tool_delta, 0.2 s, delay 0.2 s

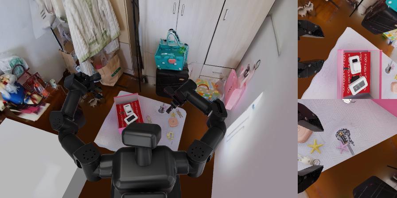R 187 1251 699, -14 98 15, 72 0 69, 59. L -352 1134 759, 41 90 10, 22 0 -97, 25. Camera 1304, 0 84 54, 100 -1 0

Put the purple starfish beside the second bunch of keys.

R520500504507499465501 L500500500500500500501
